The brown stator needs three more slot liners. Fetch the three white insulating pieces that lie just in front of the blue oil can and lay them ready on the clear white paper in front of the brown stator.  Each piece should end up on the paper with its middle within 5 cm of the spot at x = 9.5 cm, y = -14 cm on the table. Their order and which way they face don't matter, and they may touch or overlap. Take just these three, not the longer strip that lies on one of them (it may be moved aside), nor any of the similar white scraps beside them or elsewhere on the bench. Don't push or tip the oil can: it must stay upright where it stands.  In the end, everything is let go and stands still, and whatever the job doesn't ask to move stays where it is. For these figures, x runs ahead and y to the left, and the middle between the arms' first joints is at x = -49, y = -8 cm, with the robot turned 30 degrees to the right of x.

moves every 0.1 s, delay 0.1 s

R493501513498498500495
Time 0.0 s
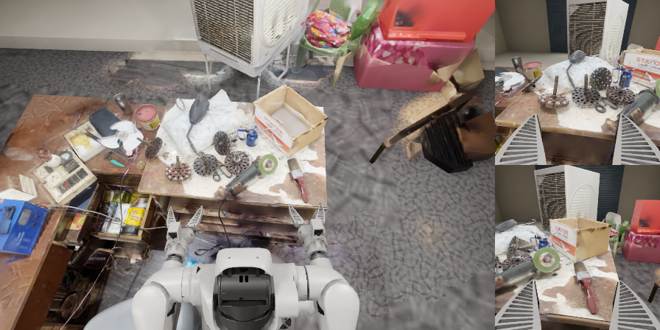C561 R558777362497535593600500503119e543729201 L432780361498537593600499503118e432725198

R486501525496495500495
R483496534496494499491
R482495536496494499494
R481493537496494499500
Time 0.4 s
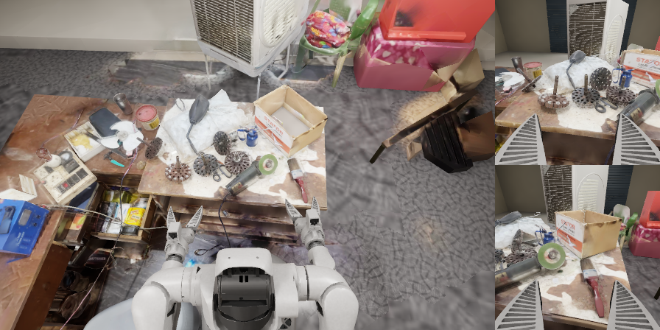C561 R553780370492543590600500509108e547744211 L432780361498537593600499503119e432725198

R487492527498496500500
R485491527497496500493
R482496531494496499493
R481492537498495499500
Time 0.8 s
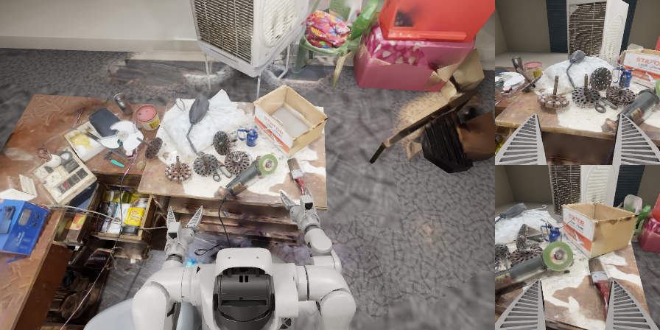C561 R547781380487550585599500515101e551765233 L432780361498537593600499503119e432725198

R490490525498497499500
R495495512497499499500e561507543
R488499517491498499492e588503583
R491500528487499496492e642474603
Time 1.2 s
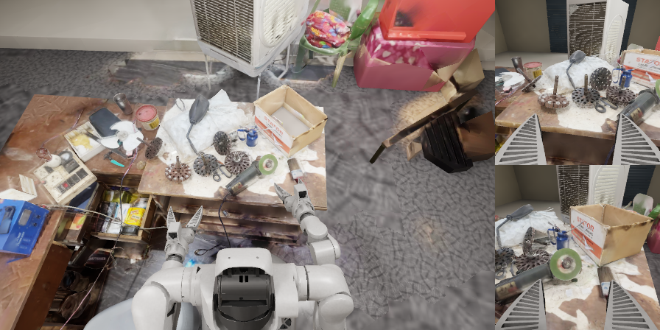C561 R540779389482551584598501519097e557773253 L432780361498537593600499503119e432725198

R493499537483499494500e718384631
R500495532484500494500e709375619
R515502524482504493500e688371607
R536518527473511490492e665336626
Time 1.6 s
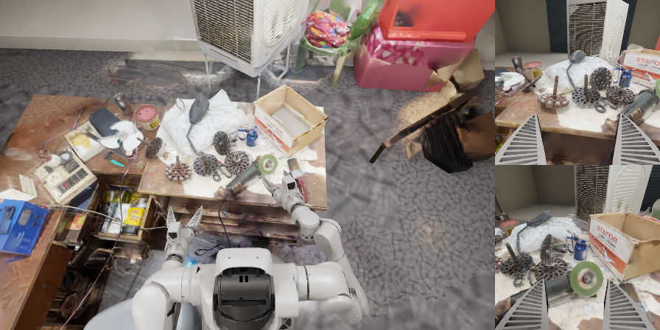C561 R523773396470548583594503533091e580769270 L432780361498537593600499503119e432725198

R563530524472517488492e627344605
R602531530476525485500e590366571
R614519535485528485500e557399536
R582497531496520490500e527443512
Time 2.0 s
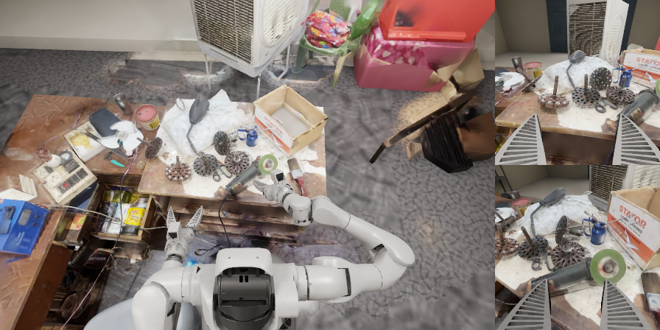C561 R521781396472567569594505532082e612741296 L432780361498537593600499503119e432725198

R522485531496506495500
R493495524491501498500
R489481543490502497494e488430576
R485474554487503495494e475418589
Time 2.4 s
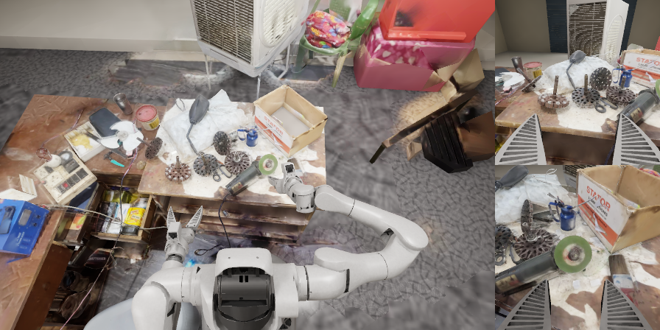C561 R532785401484575564597502523081e617724306 L432780361498537593600499503119e432725198

R489473552488503494500e473422582
R490472559487503492496e461423583
R491472564486503491500e450428581
R490471560489501492500e448440567
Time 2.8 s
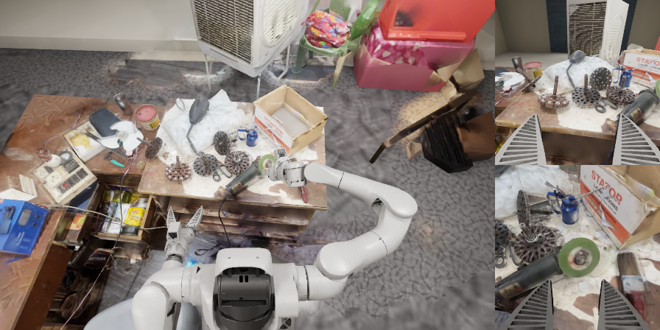C561 R527786411487586549598504519073e609711327 L432780361498537593600499503119e432725198

R483476553494499495496e450460548
R480491541495498498500
R481503533493499498500
R487504520495499498500
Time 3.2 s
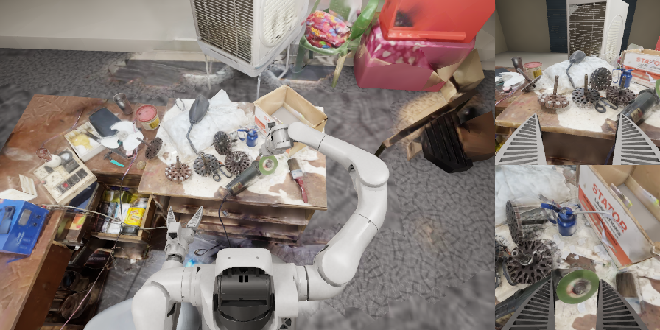C561 R522781430493592538598500519068e590697346 L432780361498537593600499503118e432725198

R486509519499497500500e473492512
R485515524500496500500e472497511
R485509532502496500500
R488508519
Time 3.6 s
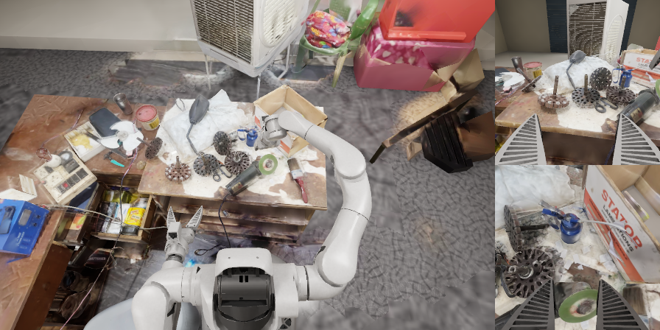C561 R517785440492593536598500522068e577696352 L432780361498537593600499503118e432725198

R490517514502497500500
R488523520505496501500
R487526520505496502500
R492520513503497501500
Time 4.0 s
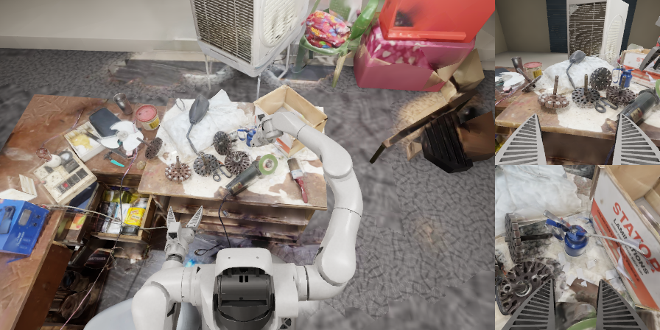C561 R512791449489591540596500527068e570700354 L432780361498537593600499503118e432725198

R495519509503497501500
R495519509504497501500
R496519506504498501500
R497516504503498501500
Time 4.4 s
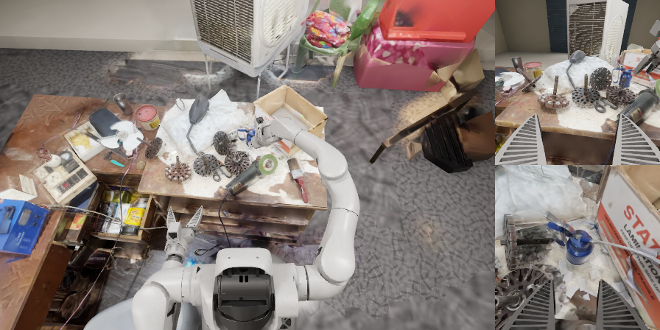C561 R510798453486588545595499531068e569704354 L432780361498537593600499503118e432725198

R498513503
R498510503501499501500
R498508504502499501500e501510498
R499508503
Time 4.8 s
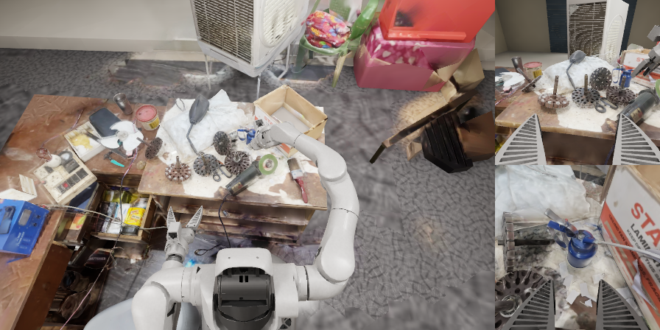C561 R509802455484587547594500533068e569707353 L432780361498537593600499503118e432725198

R499508501501499501500
R499506502
R499506502
R499506501501499500500
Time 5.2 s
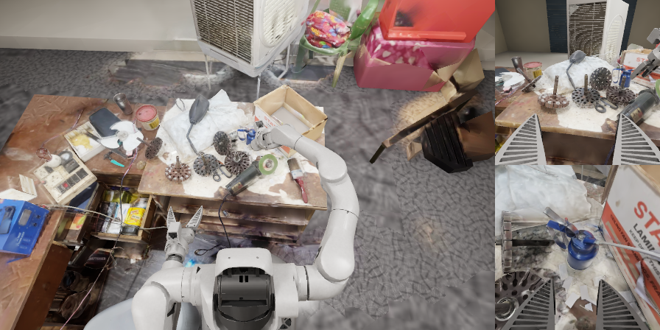C561 R509804456482586548594500534068e570710353 L432780361498537593600499503118e432725198

R499504501
R499502499
hold
hold
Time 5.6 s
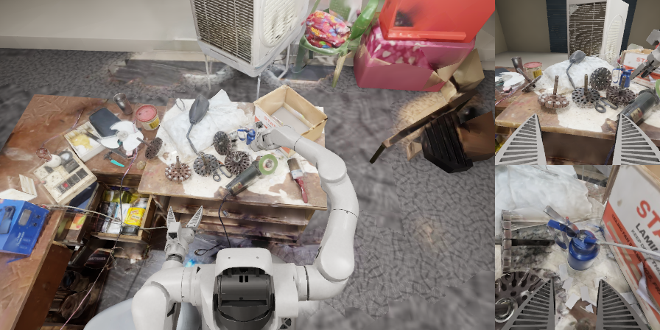C561 R508805456482586549594500535068e570710352 L432780361498537593600499503118e432725198

hold
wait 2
R503512503499500500472
R505521505499500499472
R504517503499500499491
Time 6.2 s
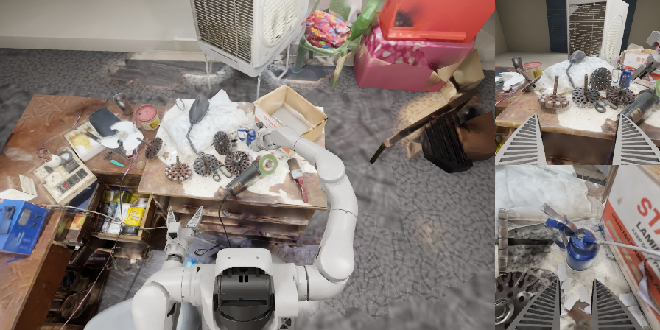C561 R509808457482586548594500535043e569712352 L432780361498537593600499503118e432725198

R501514502
R503515503
R503515502
R501512502499500500500
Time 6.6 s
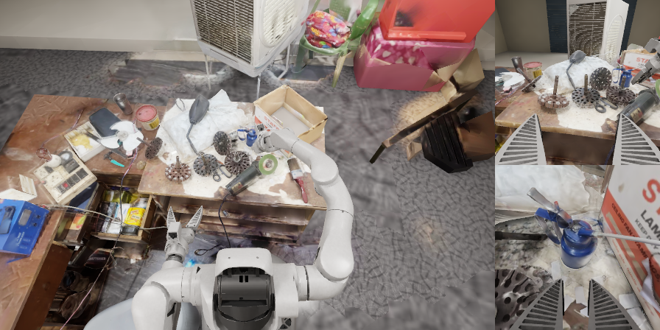C561 R511814459483586548594500535039e565715352 L432780361498537593600499503118e432725198

R501509502e488508500
R501508501
R500507499
R500506499
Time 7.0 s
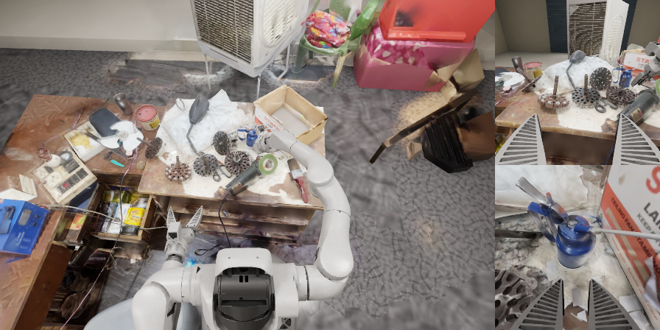C561 R511818460483586548594500535039e562718352 L432780361498537593600499503118e432725198

R500506500
R501506500
R501505500499500499500
R500503500e492502500
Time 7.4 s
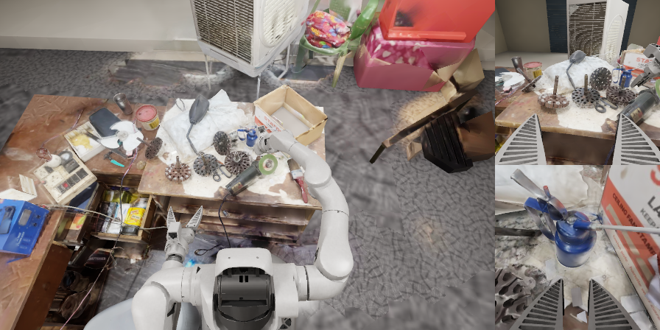C561 R512820460483586547594500535039e561719352 L432780361498537593600499503118e432725198

hold
R500501498
hold
hold
hold
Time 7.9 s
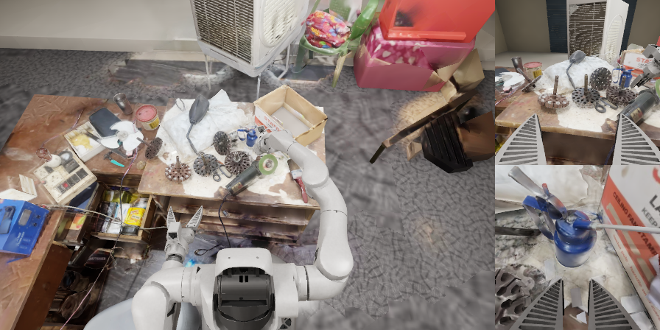C561 R512820460483587547594499535039e559720352 L432780361498537593600499503118e432725198

hold
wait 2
R500502500500500500482
R500504499500500501482
R499506498500500501494
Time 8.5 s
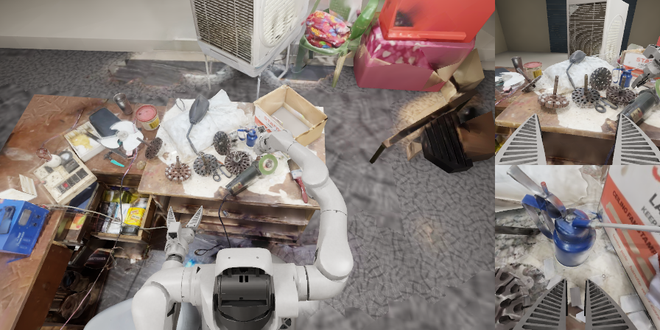C561 R512821460483587546594499535023e559720352 L432780361498537593600499503118e432725198

R499505499
R498505500
R499505501
R499506501
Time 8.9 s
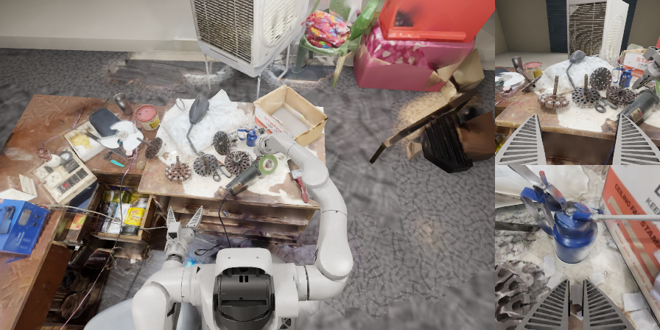C561 R512823459483587546594500535020e559721351 L432780361498537593600499503118e432725198

R500505501
R499504501
R500503500
R500503499
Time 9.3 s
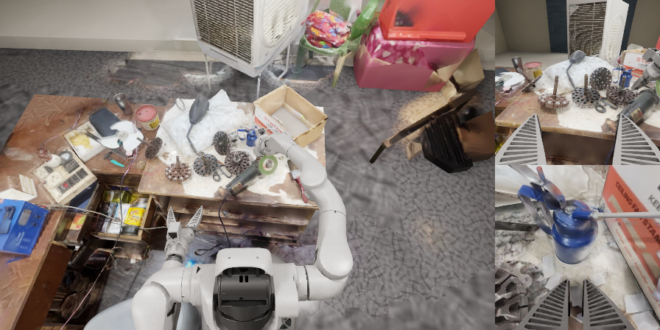C561 R512824460483587547594500535020e558722351 L432780361498537593600499503118e432725198

R500503499
R500503499
R500503499
R500503499
R500503500
R500502500
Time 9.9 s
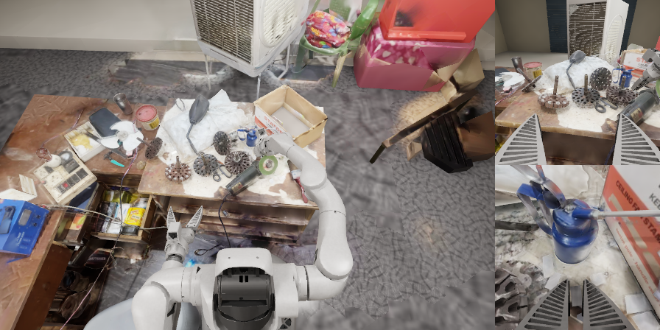C561 R512825460482587547594500535020e558722351 L432780361498537593600499503118e432725198

R499501499
R499501500
R499501500
hold
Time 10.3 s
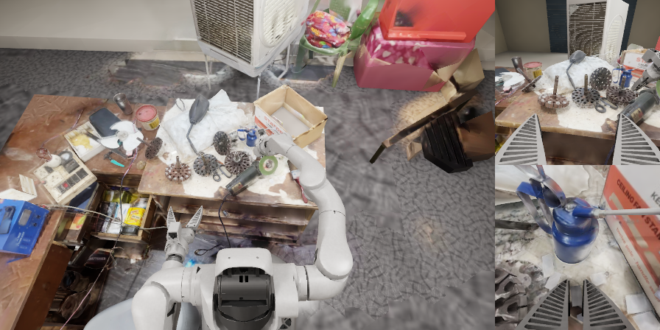C561 R512825460483587547594500535020e558723351 L432780361498537593600499503118e432725198

R500501500
hold
R500500500
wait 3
R500500500500500500488
R500500500500500500488
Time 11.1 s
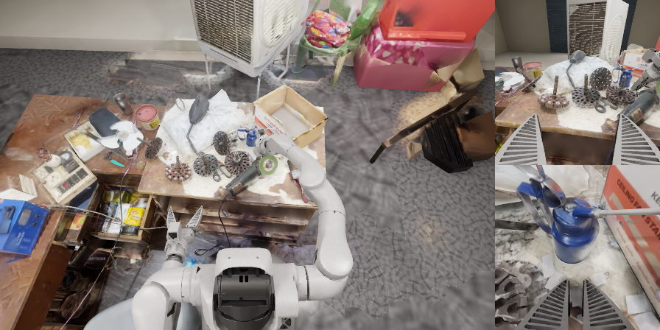C561 R512825460483587547594500535016e558723351 L432780361498537593600499503118e432725198

hold
hold
R500498500
R500497500
R500488500
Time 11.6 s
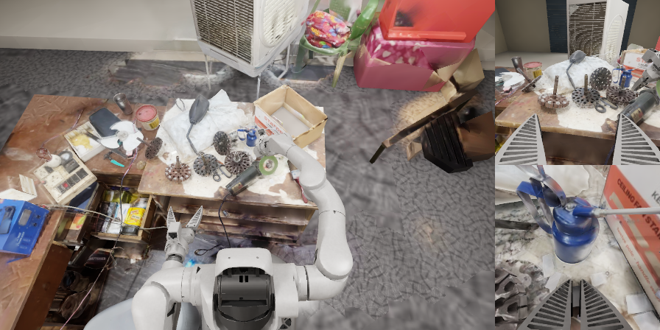C561 R512825460483587547594500535011e558722351 L432780361498537593600499503118e432725198

R500480501
R499483503
R499491503
R499495501
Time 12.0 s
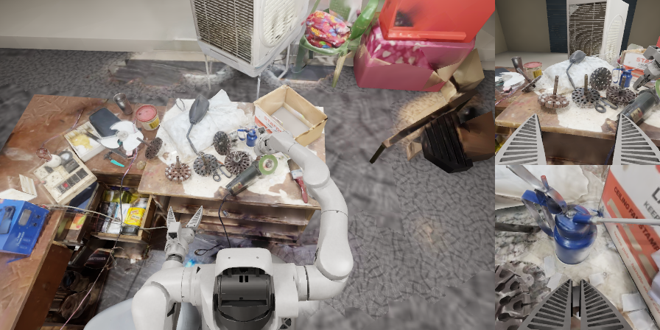C561 R512822459483587546594500535011e560720351 L432780361498537593600499503118e432725198

R499495502
R499495503
R498495502
R498496501
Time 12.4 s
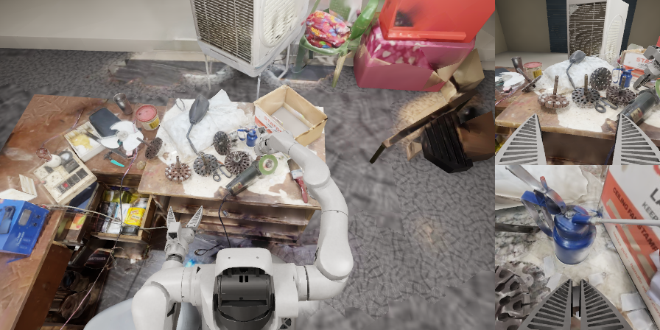C561 R512821459483587546594500535011e560720352 L432780361498537593600499503118e432725198

R499498501
hold
hold
hold
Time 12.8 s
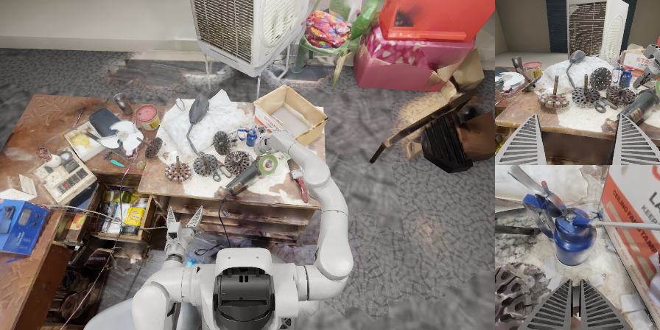C561 R512820460483587547594500535011e561719352 L432780361498537593600499503118e432725198

hold
R498486496500499500500
R496473493500497500500
R491462485500495500500
R487456477500494500500
R486465474501494500500
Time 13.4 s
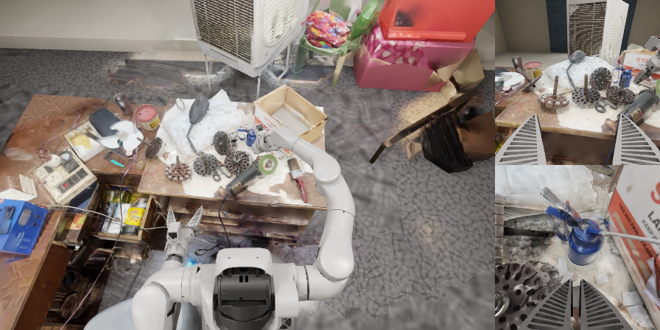C561 R508809454480587545592501540011e568713352 L432780361498537593600499503118e432725198

R487477475501494499500e522493495
R485482474501495500500e516499495
R493494482
R491501479499498500500
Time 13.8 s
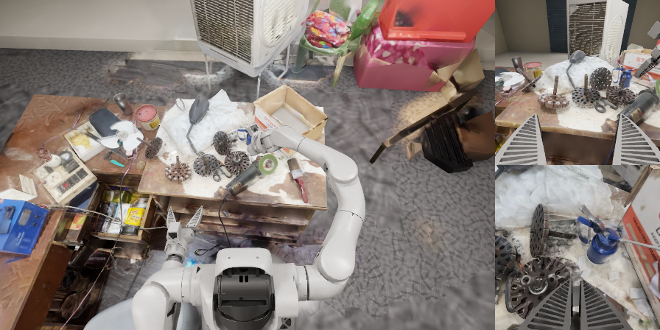C561 R501798445477586545588500547011e576708351 L432780361498537593600499503118e432725198

R484499474500497500500
R479497470501496501500
R487499481
R485503483
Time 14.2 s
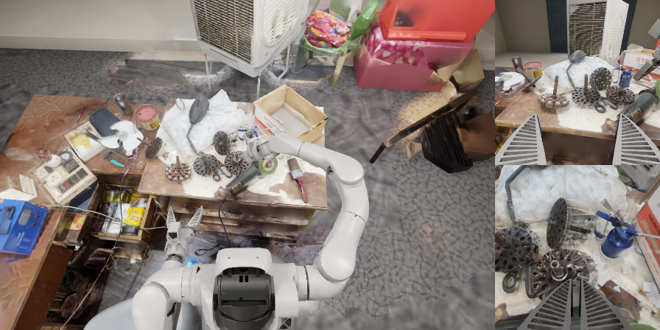C561 R496797435475586544586499551011e579708350 L432780361498537593600499503118e432725198

R479505479500499500500
R472506473500498501500
R481505483e498513498
R480508486e492515500
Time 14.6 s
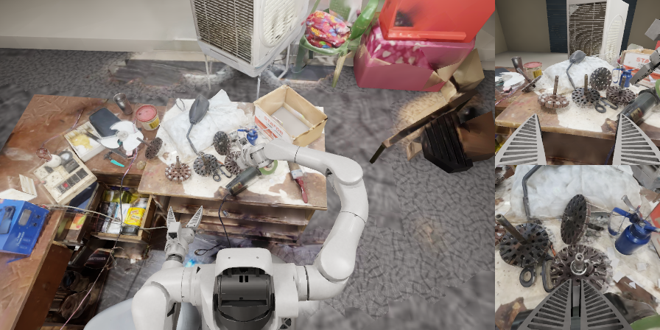C561 R488798428473586544586500552011e578710350 L432780361498537593600499503118e432725198

R476515483
R468515479
R478509486
R477509488
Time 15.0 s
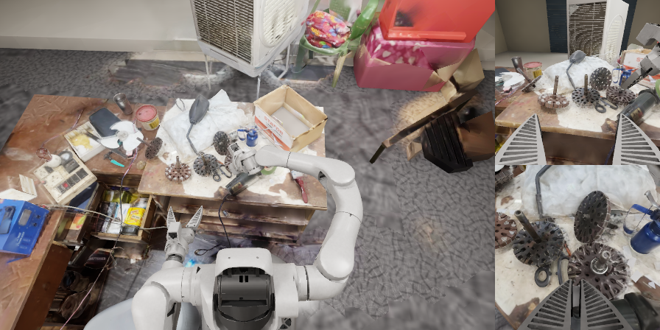C561 R479801422473586544585500552011e573715351 L432780361498537593600499503118e432725198

R471511489
R465513486
R478510490
R477509490
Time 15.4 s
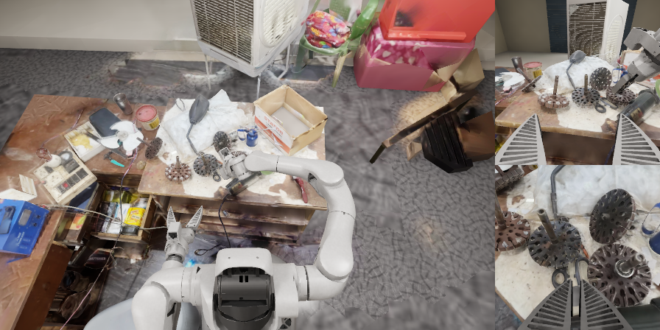C561 R468804418473586544585500552011e566717352 L432780361498537593600499503118e432725198

R472509490e475501503
R465510487e470501503
R477504494
R477504494
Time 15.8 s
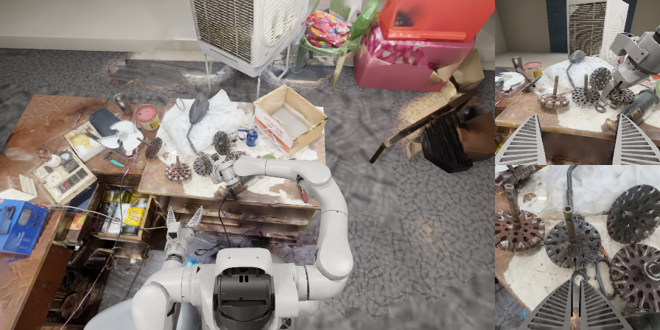C561 R457807414473586544585500552011e557719352 L432780361498537593600499503118e432725198

R472508492
R465510488
R478508491e478496500
R479511492e478497498
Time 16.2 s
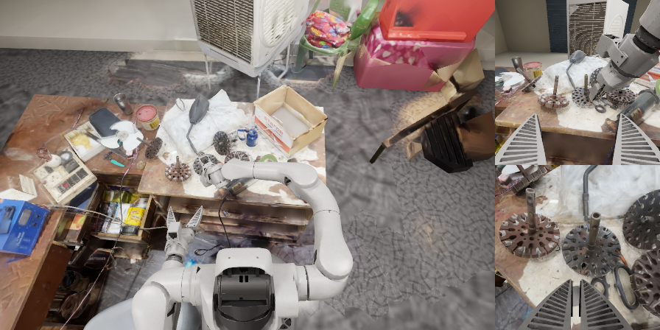C561 R446809411473586544585500552011e547720351 L432780361498537593600499503118e432725198

R471509497
R466514493
R479512493
R482517496
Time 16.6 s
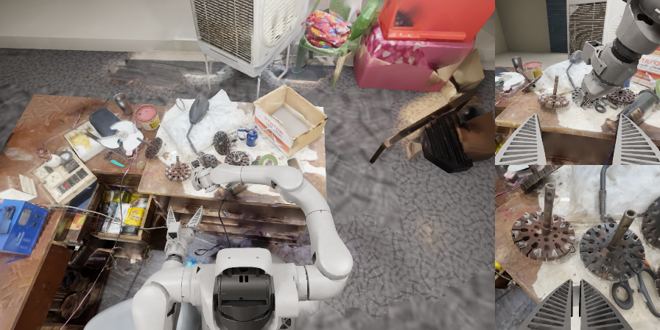C561 R436813409473586544586500552011e536721349 L432780361498537593600499503118e432725198

R480526499
R482526496
R487521496
R493515498
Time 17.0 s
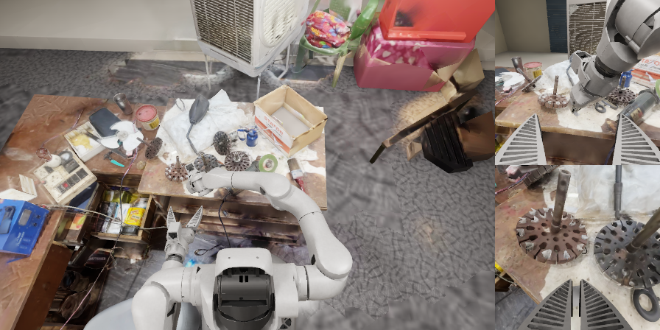C561 R429820409473586544586501552011e528725345 L432780361498537593600499503118e432725198

R497510498
R500507498500500499513
R501505498500500499513
R501504499500499499508
